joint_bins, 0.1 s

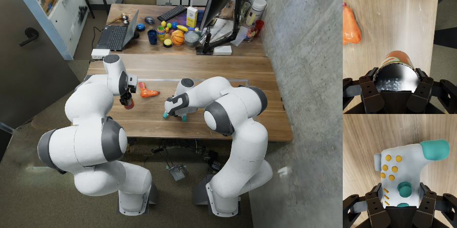R joints 21 23 7 -133 14 160 69, 472 16 52, 2 15 -99, -99 16 0, 59. L joints -13 -10 19 -142 5 132 50, 453 308 227, 0 0 -100, -100 2 0, 63. Camera -125 44 1156, 46 0 -89, 1 -100 1

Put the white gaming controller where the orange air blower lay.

126 122 128 127 128 122 127 57 127 129 126 128 128 129 125 68
